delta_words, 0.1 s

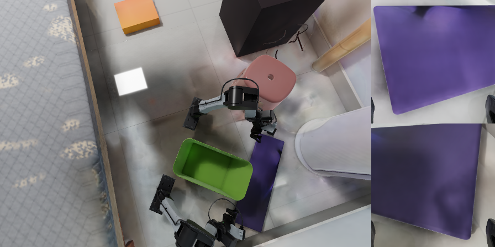R 296 1096 -367, 75 65 9, -10 25 -96, 98. L 492 1087 134, 50 64 -59, -58 -26 -77, 98. Camera 1180, 0 98 19, 100 0 0

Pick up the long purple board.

R right 2 down 1 away 5 tipaway 1 ccw 1 L right 0 cw 1
